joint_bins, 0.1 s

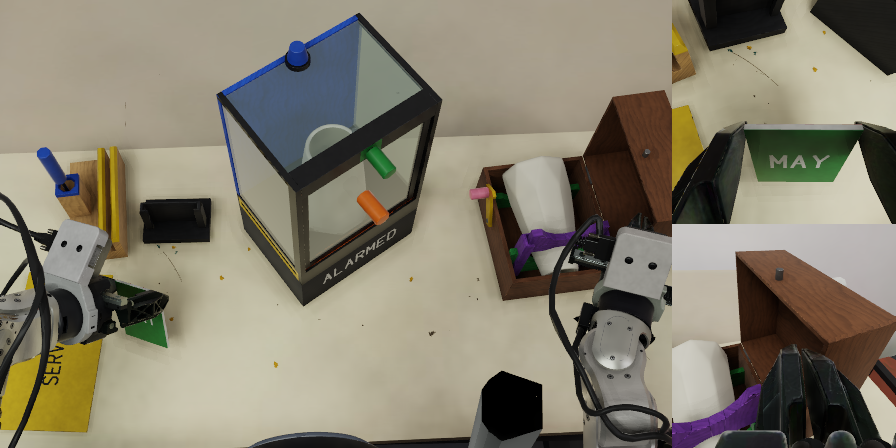R joints -11 -35 -26 -32 35 51 -22, 324 -336 165, 89 -42 -17, -39 -91 15, 2. L joints -35 67 -4 -3 -75 75 -12, 306 187 83, 47 -49 -73, -41 -86 31, 59. Camera -9 2 875, 44 -4 -90, -5 -100 1

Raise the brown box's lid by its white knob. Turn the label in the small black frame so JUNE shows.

128 129 128 125 129 130 127 5 127 128 128 128 128 129 129 56
